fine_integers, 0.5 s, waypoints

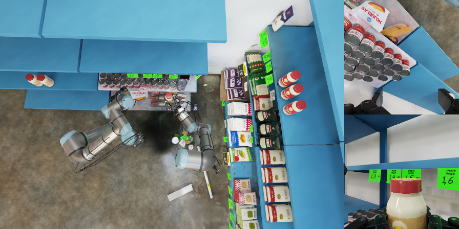R 387 106 312, 56 83 -1, 83 -56 0, 52. L 275 479 336, 27 59 -76, -90 43 0, 87. Camera -18 -3 1656, 21 2 -98, 33 -94 5
38715,10601,31157,-16352,-8720,-16244,5170,27516,47880,33575,-13405,21173,4955,8708

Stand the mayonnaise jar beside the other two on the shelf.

35728,31401,28602,-14644,-10295,-14520,1132,27513,47892,33560,-13395,21171,4962,8760
